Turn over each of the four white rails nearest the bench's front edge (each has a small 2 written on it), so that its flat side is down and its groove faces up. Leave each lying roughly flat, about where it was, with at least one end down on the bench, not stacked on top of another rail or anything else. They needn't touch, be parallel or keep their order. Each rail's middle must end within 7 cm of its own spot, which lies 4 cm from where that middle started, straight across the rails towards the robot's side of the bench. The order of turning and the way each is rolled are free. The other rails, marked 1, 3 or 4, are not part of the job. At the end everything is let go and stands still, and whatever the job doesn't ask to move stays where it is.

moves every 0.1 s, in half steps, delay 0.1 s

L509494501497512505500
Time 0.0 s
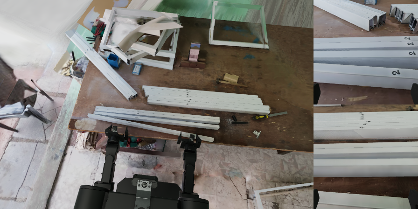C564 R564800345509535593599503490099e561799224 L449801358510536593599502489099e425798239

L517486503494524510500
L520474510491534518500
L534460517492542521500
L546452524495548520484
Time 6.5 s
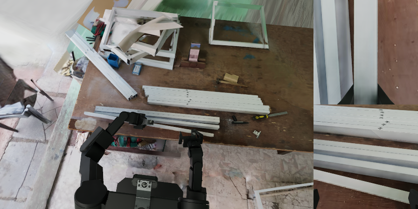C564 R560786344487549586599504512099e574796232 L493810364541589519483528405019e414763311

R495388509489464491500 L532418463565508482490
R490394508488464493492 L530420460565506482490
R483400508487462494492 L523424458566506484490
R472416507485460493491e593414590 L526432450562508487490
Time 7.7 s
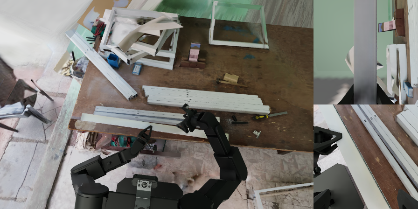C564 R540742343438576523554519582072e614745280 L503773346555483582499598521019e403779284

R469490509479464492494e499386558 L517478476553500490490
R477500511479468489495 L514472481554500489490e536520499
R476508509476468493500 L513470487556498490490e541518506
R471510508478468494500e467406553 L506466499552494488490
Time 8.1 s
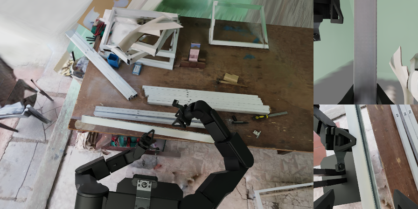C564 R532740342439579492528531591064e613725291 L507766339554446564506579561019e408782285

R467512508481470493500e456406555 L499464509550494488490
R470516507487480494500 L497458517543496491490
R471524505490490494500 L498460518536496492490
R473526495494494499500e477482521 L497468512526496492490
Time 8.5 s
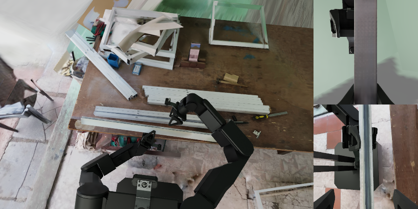C564 R526741342444579473512540591064e607711300 L508760338550424542510553584019e414783289

R478528494e485476512 L499476513516498493490
R490520494 L497480505510498495490
R488514493 L498484508
R486522489e491478506 L498484503e499492513
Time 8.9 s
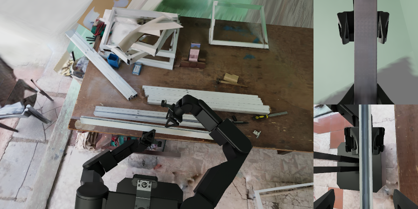C564 R522746342444578470511542590064e604709302 L508758339548420535510544589019e416782292

R481526486e488472509 L499486502e498490515
R485526486500496496500 L501486498
R479526485 L496490500
R476530483 L497492498
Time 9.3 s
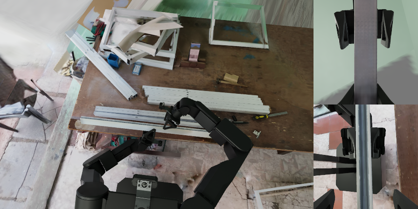C564 R520751340444578471511542590064e603707303 L508757339547419534509543590019e416781293

R475532480e485494512 L498494499
R480528483e485488512 L498494499
R490516489499496494500 L498494499e493486515
R490500496 L498494499e493486515
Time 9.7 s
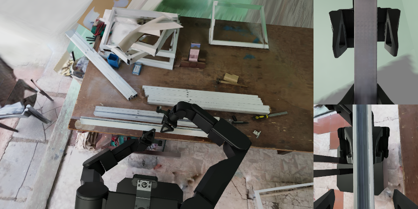C564 R517757338445577469511544589064e602707304 L507757339546418535509544590019e416781294

R490498496 L502496497
R493500496 L502502497
R495500497 L502504497
R495498497 L501504498
R495498497
R495498497
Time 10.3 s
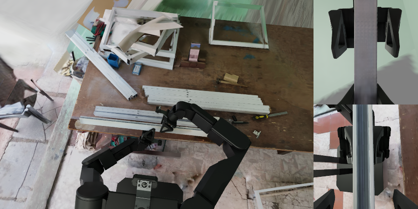C564 R516756337445577469511543590064e601706305 L507756340546418534510543590019e415779295

hold
hold
hold
hold
R500500500503500499460
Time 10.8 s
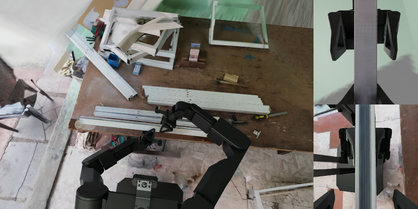C564 R515756337445578469510543590064e601706305 L507756339546418534510543590019e415779295

R500502500501500498460
R498500499499500502460
R500500500499500502472
R500500500500502500482
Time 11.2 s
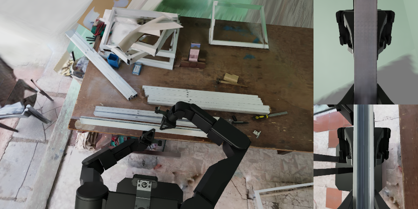C564 R515756337446578470510542590019e601706305 L507756339546418534510543590019e415779295

R499500502500502500482
R500500500500500500482
L500500500499500502531
L500500500499500502531
L500500500500500500526
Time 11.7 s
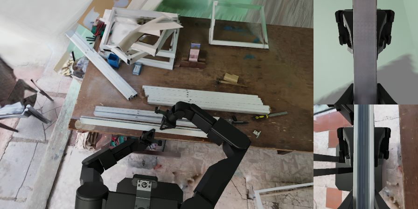C564 R516757337446579469511542590019e601706305 L507756339546418534510543590033e415779295

L499504502500500500506
L501504503
L501504503
hold
L490518496
L484534492
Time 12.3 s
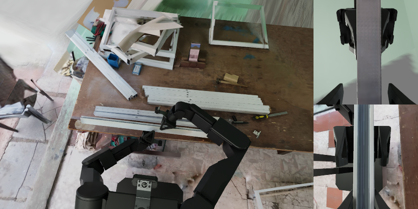C564 R516757337446579469511542590019e601706305 L507755339545417533511542590048e415779295

R501498524507500500490 L471562482495498504500
R501498548513500498490 L460580473491498506500
R490522576523502498490 L459580449481500507500
R480542589530502497490 L465564431475500506500e449508445
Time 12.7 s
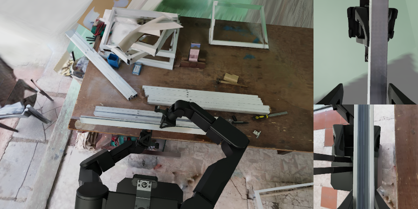C564 R515757342447581474509535593019e599707307 L501763335545418535510543590049e412780291

R468574567524504499490e460540527 L470532411478502501500e448506444
R463600545523504498490 L478510402486506501500
R463610517520502498490 L480502417488504497500
R464610508519500500490 L485504429490504496500
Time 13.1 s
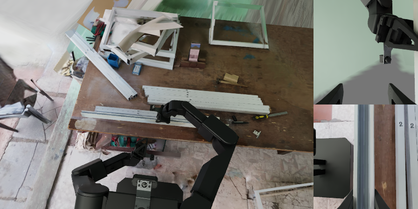C564 R509773355449586493510514599019e591714311 L495770322547424545508554584049e403781281

R468608494516498501490 L489502449494504499500
R468610492514500499490 L494502461
R475600487507500500490e478574494 L496504476
R482592484e476568493 L498504485
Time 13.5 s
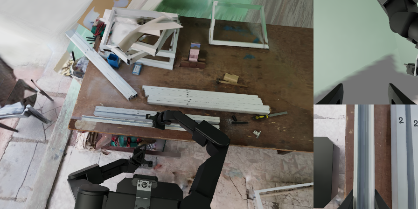C564 R503796355450586505509500600019e587728312 L494770314548425546509557582049e399781276

R488574493 L498504487e495494509
R496562500 L498506487e495492511
R501546503 L500502488
R500546496 L499494497
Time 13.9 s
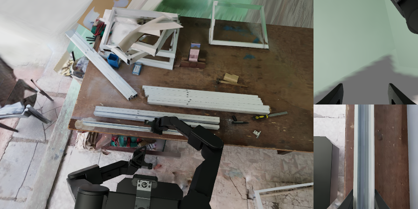C564 R500810353449586505510500600019e583738311 L494772312548426547509558581049e399781276

R499538494 L498496499
R499532494
R499524497
R501518498 Le498490518
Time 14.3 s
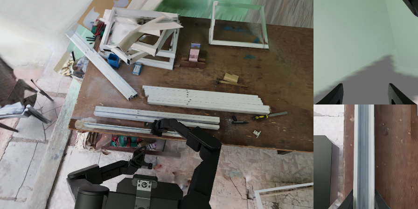C564 R500816352449586504510501599019e582741310 L494771312548426547510558581049e398781277

R503516499 Le500490519
R501516498
R501512498
R499508497
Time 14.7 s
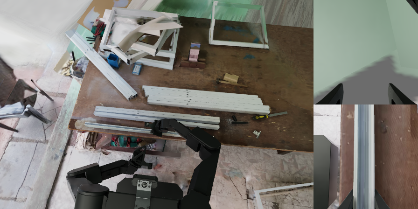C564 R501817353449586505510501599019e581742310 L494771312549426546510557581049e398780279

R498508496
R499508497
R499508497
R499506497
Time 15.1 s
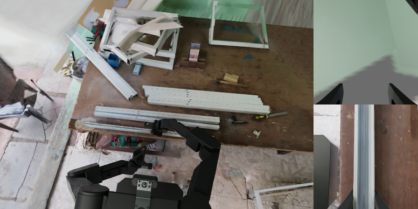C564 R500817353449586505510500599019e581742310 L494771312548426547510558581049e398780279

R499506497
R501506498
R502504497
R502506497
R502506497
R501502498499500497519
R500500500499500497519
R498498499500500500517
R501496503
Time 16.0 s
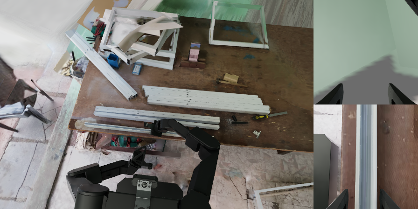C564 R500818352450586504509500600035e580742311 L494771312548426547510558581049e398780279

R506482501
R511468502
R511442502
R518422509
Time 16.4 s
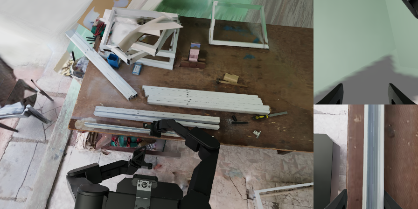C564 R499816350450587503508502600036e581741311 L494771312548426547510558581049e398780279

R542418538
R560428558
R579460582503508499500
R594484598503512499500e504478505
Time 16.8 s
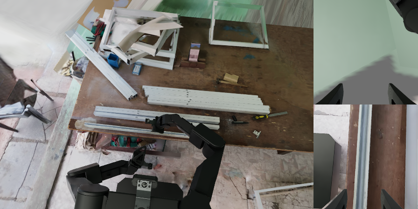C564 R504804355449586501505502600037e584734311 L494771312548426547510558581049e398780279

R589508592502514497500e491492506
R569512582503514499500
R534514552501508498500
R512506538501506498500
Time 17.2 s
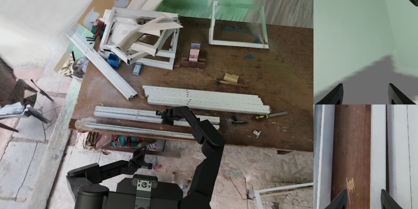C564 R519807369450586504510501599037e583732313 L494771312548426547510558581049e398780279

R507498523
R509494515
R510490511
R508490510
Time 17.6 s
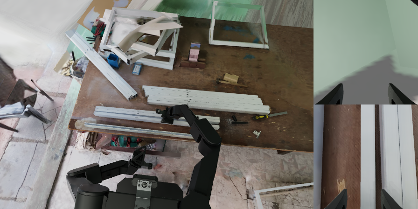C564 R519808371450586504511501599037e580732314 L494771312548426547510558581049e398779279

R508490510
R508490510
R509492508
R507496504
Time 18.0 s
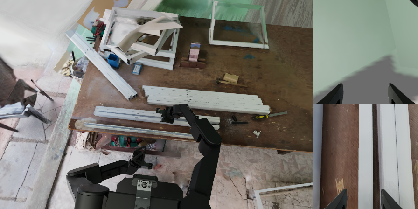C564 R519807372450586505511501599037e580732314 L494771312548426547510558581049e398779279

R503498502
hold
R497504501
R494510499
R493514496
R491518495
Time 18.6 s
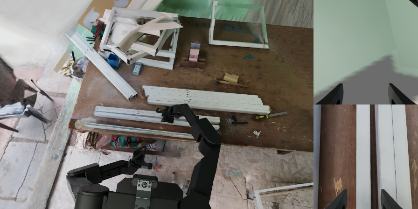C564 R519807373450586506512500599037e580732315 L494771312548426547510558581049e398779279

R489520495
R484524492
R486520489
R490516489
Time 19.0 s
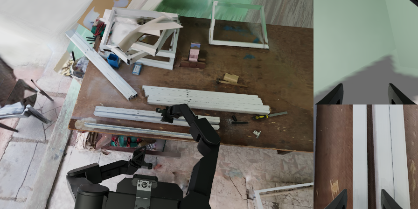C564 R519809374450586507512499599037e578732315 L494771312548426547510558581049e398779279

R494512491
R494512491
R494512491
R494510491
R493508493
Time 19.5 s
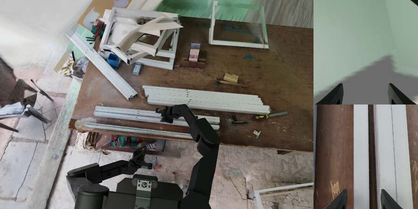C564 R518809373450586506512500599037e578733315 L494771312548426547510558581049e398779279

R494504494
R497502498
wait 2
R497506498
R493510496
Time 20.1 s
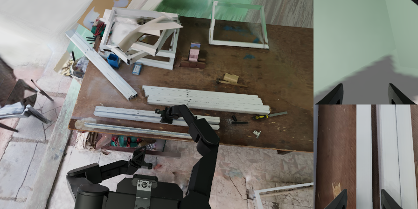C564 R518810372450586506512500599037e578733315 L494771312548426547510558581049e398779279

R493510496
R495510497
R493510500
R496508500
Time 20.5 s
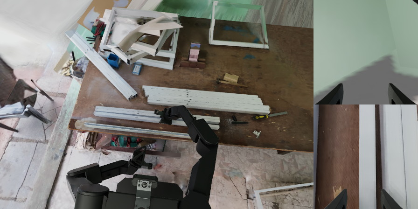C564 R516812372450586505511500599037e577734315 L494771312548426547510558581049e398779279

R497508501
R497510501
R499508502
R496510500
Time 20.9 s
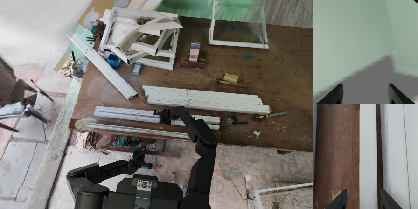C564 R515814372450586505511500599037e575735315 L494771312548426547510558581049e398779279

R496512502
R497508501
R497510501
R497510501
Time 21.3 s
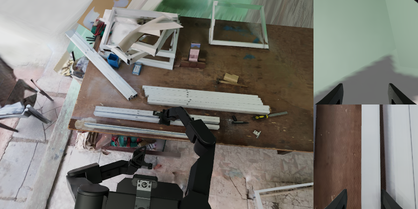C564 R514816371450586505511500599037e574736315 L494771312548426547510558581049e398779279

R497508501
R497510501
R497510505
R498508503
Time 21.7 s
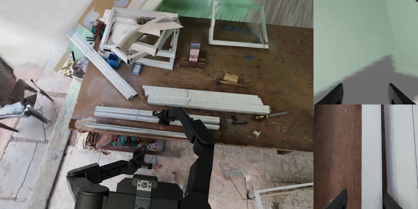C564 R513817371450586505511500599037e573737316 L494771312548426547510558581049e398779279

R502504501
R503502502
R505500503
R505500503
R503500502
R503500502
hold
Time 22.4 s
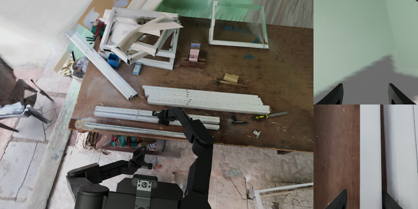C564 R513818372450586505512500599037e572737316 L494771312548426547510558581049e398779279

hold
R502500501500500500463
R502500501500500500463
R502500501500500500479
R502500501502500501482
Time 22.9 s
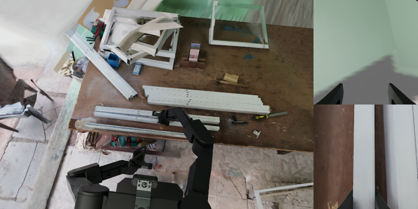C564 R513818372450586506512500599019e572737316 L494771312548426547510558581049e398779279

R502500501500500500482
R501500498500500500482
R500484500 L500500500498500499515
R501470498 L500500500498498499515
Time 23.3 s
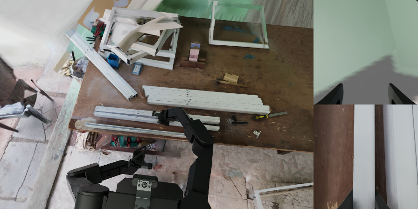C564 R513818372450586506511500599019e572737316 L494771312548426547510558581049e398779279

R495438497498498503490 L501500498500500500508
R503412499495500504490
R505374508494502506490
R500352504493500507490 Le501494514
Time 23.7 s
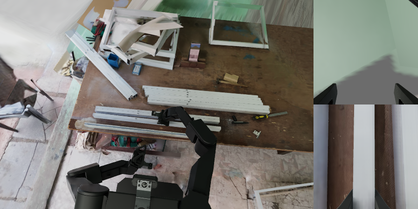C564 R513810368452588499512507599019e576734315 L493771312548426547509558581062e398779279

R499350494495496509490 Le499492516
R501358484493496507490e546450491
R504366474490498505490e547452484 L502498520503498499500
R501366468490500508490 L505498534506498499500
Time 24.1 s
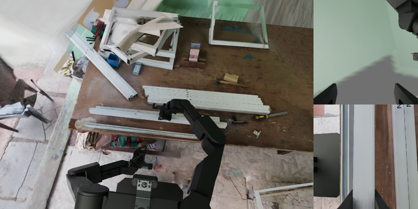C564 R514785365450586490512518598019e584724314 L494771312548426547510558581062e399779281

R505366458491496506490 L516498562513498498500
R506372445490494505490 L523500580517496499500
R505402428486496503490 L526500584516494501500
R501422414483496504490 L521502576515496502500
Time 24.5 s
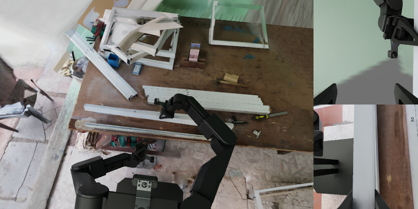C564 R515762356447583480513531594019e592714311 L497770322547421540512551585062e404778288

R500460416485494505490 L517506564513496501500
R497484425490494505490e530468478 L515506563512496500500
R494496445492496505490e517470487 L516496543506496501500
R503496464498496499490 L516488527
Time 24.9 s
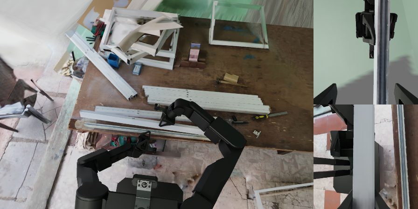C564 R515758341446578470511542590019e599709307 L500769333546418534512544589062e410776296

R499488486 L512482515
R501486494 L513474513
R501488498 L518464513e510484525
R501488498e500476500 L519462512e512484526
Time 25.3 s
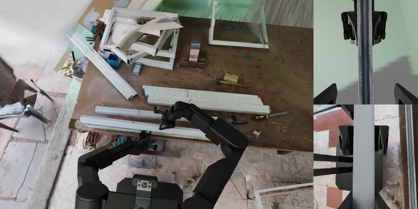C564 R515759338447579468510543590019e600708306 L501767336547419536509544589062e411775298

R503488499e498472499 L525464506
R506484501 L526468504
R499484502 L526468504
R497490501 L525466506
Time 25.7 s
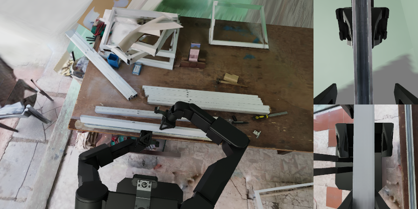C564 R515758338447579469510543590019e599705306 L504761339547419535509544589062e412773301

R497494501 L518474504
L515480502e511486521
L511488502e508486517
L509492496
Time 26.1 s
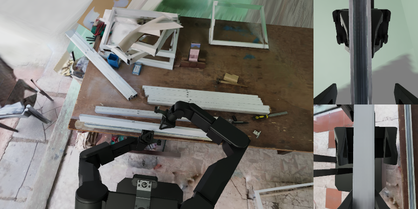C564 R515757338446578469510542590019e600704306 L506757341547419535509544590062e414771303

L507500497
L506500494
L505500496
L505500496
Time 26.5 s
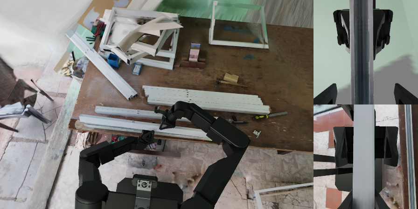C564 R515757338446578469510542590019e600704306 L507757341547418534509543590062e414770304

L506500499
L504498500
L503498499
hold
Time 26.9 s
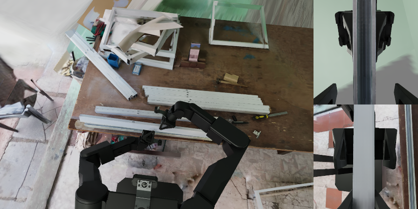C564 R515757338446578469510542590019e600704306 L507757340546418534510543590062e414770305

hold
hold
L500500500500500500460
L500500500500500500460
L500500500500500500460
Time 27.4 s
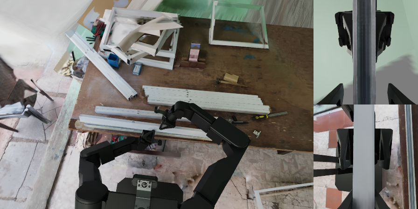C564 R515757338446578469510542590019e600704306 L507757340546418534510543590038e414770305

L500500500500500500473
L499500502500500500482
L499500502500500500482
L499500502500500500482
